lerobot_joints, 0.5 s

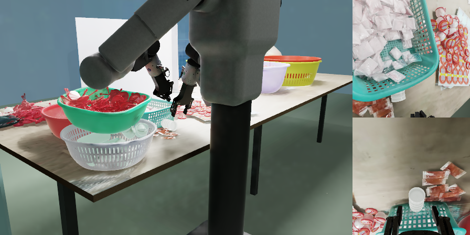R joints 83 17 -125 -127 -40 44 79, 255 -54 89, 42 -8 -91, 19 98 0, 53. L joints -35 36 61 -117 -133 34 62, 300 -35 138, 7 -55 -83, -22 -82 52, 0. Camera -521 867 384, 63 -73 -26, -76 -65 0
{"right_j1.pos": 83.1, "right_j2.pos": 16.9, "right_j3.pos": -125.2, "right_j4.pos": -127.0, "right_j5.pos": -39.9, "right_j6.pos": 43.7, "right_j7.pos": 78.9, "right_grip.pos": 75, "left_j1.pos": -35.5, "left_j2.pos": 36.1, "left_j3.pos": 60.6, "left_j4.pos": -117.1, "left_j5.pos": -133.1, "left_j6.pos": 34.0, "left_j7.pos": 62.3, "left_grip.pos": 0}

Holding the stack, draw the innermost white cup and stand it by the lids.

{"right_j1.pos": 81.2, "right_j2.pos": 16.9, "right_j3.pos": -126.8, "right_j4.pos": -123.3, "right_j5.pos": -40.2, "right_j6.pos": 42.1, "right_j7.pos": 75.5, "right_grip.pos": 74, "left_j1.pos": -34.7, "left_j2.pos": 34.5, "left_j3.pos": 62.6, "left_j4.pos": -113.6, "left_j5.pos": -129.2, "left_j6.pos": 34.3, "left_j7.pos": 59.5, "left_grip.pos": 0}
